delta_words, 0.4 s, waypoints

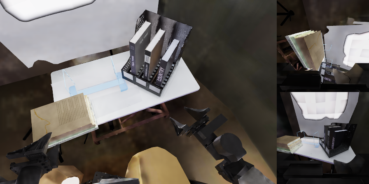R 165 579 184, -57 8 82, 82 0 57, 74. L -299 547 75, -20 38 90, 1 -92 39, 74. Camera 744, 0 90 44, 100 0 0

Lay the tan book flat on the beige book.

R right 0 tipaway 0 L left 4 up 2 near 2 tipnear 1 tipleft 2
